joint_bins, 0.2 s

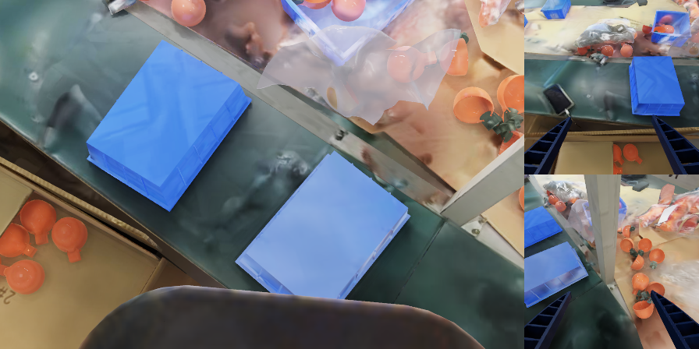R joints 47 -37 -47 -125 74 -59 34, 239 -403 282, 74 34 -58, 41 -91 -2, 102. L joints 11 30 48 -117 -102 -80 -44, 346 410 275, 76 -32 -57, -41 -91 -2, 102. Camera 119 -17 932, 30 3 -95, 8 -100 0

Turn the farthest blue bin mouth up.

128 129 130 127 129 128 127 156 128 128 125 127 128 127 133 156
